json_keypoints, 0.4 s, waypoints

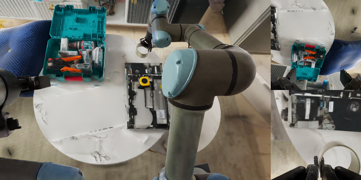R 724 -179 56, 1 0 -100, 5 100 0, 5. L 367 293 502, 47 2 -88, -2 100 1, 88. Camera 133 90 963, 36 -15 -92, -17 -98 9
{"right": {"points": [723.2, -178.9, 175.8, 723.2, -191.5, 55.8, 724.4, -166.5, 55.7]}, "left": {"points": [310.8, 291.0, 607.6, 365.9, 346.7, 502.0, 367.9, 239.2, 501.1]}}

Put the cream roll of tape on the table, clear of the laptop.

{"right": {"points": [724.1, -178.9, 147.7, 722.9, -204.9, 27.7, 725.5, -152.9, 27.7]}}
